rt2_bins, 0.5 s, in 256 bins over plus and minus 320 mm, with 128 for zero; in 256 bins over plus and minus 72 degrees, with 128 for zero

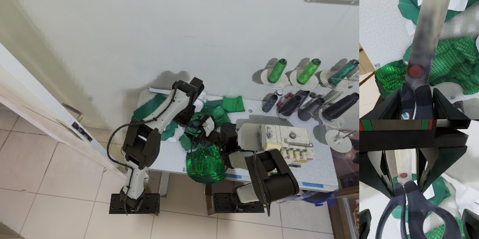R 313 -35 223, 61 75 -25, 78 -63 3, 98. L 331 11 227, 2 2 -100, 91 -42 0, 35. Camera -81 30 1048, 46 0 -89, -1 -100 0

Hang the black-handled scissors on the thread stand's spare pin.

0 128 128 128 128 128 127 104 128 128 128 128 128 127 195
